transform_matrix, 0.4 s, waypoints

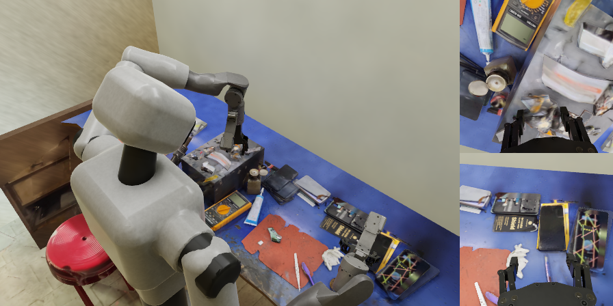R 464 -329 169, 77 22 -60, 26 -96 -1, 72. L 486 223 172, 0 0 -100, -55 84 0, 54. Camera -199 -504 1054, 50 55 -67, 74 -67 0
right matrix: 0.579 0.263 0.772 0.464 0.150 -0.965 0.216 -0.329 0.801 -0.010 -0.598 0.169; gripper: 0.072
left matrix: -0.836 -0.549 -0.001 0.486 -0.549 0.836 0.005 0.223 -0.002 0.004 -1.000 0.172; gripper: 0.054

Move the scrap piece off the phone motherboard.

left matrix: -0.827 -0.562 0.000 0.485 -0.562 0.827 0.005 0.221 -0.003 0.004 -1.000 0.161; gripper: 0.067
